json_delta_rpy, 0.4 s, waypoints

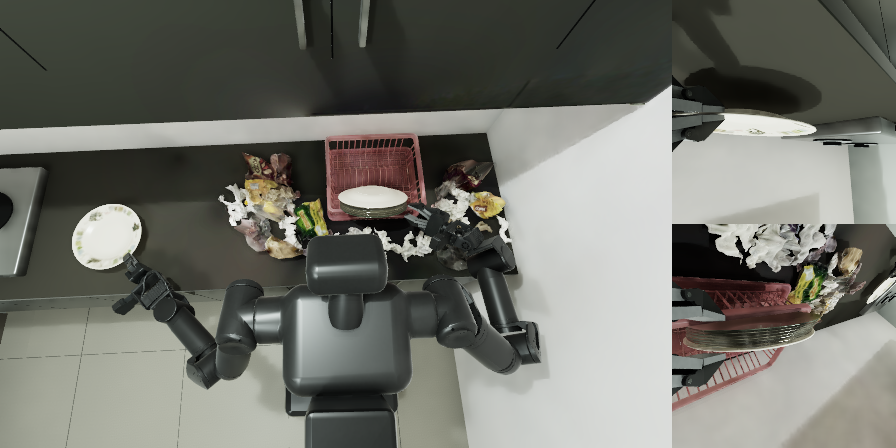R 348 -243 171, 58 75 -31, 64 -19 74, 35. L 241 754 63, 67 70 -25, 18 18 97, 3. Camera -28 18 1238, 30 -1 -95, -3 -100 0

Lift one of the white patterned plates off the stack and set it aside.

{"right": {"position": {"x": -0.2, "y": 0.1, "z": -0.1}, "grip": 0.32}, "left": {"position": {"x": 1.8, "y": 0.6, "z": -32.1}, "rotation": {"roll": -0.8, "pitch": 0.3, "yaw": 0.0}, "grip": 0.00}}
